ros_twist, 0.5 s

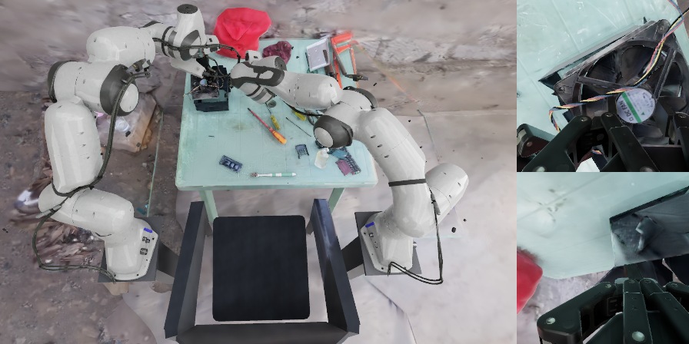R 692 124 86, 42 64 -65, -83 56 1, 0. L 638 220 133, 0 0 -100, 47 88 0, 44. Camera -287 9 1135, 44 -1 -90, -2 -100 0

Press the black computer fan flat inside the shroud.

right_twist: {linear: {x: 0.001, y: 0.000, z: 0.000}, angular: {x: 0.00, y: 0.00, z: 0.00}}
right_gripper: {position: 0.000}
left_twist: {linear: {x: 0.000, y: -0.003, z: 0.000}, angular: {x: 0.00, y: 0.00, z: 0.00}}
left_gripper: {position: 0.003}
